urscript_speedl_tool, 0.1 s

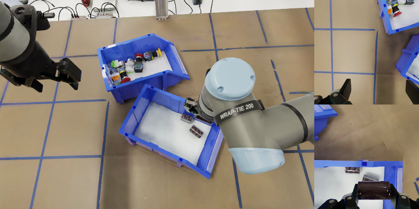R 118 598 223, 3 99 15, 92 3 -39, 52. L -269 428 244, -1 100 5, 100 0 5, 88. Camera 766, -5 91 41, 100 5 0

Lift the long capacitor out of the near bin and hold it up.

speedl(in_tool([0.014, -0.095, -0.027, 0.48, 0.23, -0.89]), a=5) # right
rq_move(219) # right
speedl(in_tool([0.000, 0.000, 0.000, 0.00, 0.00, 0.00]), a=5) # left
rq_move(9) # left
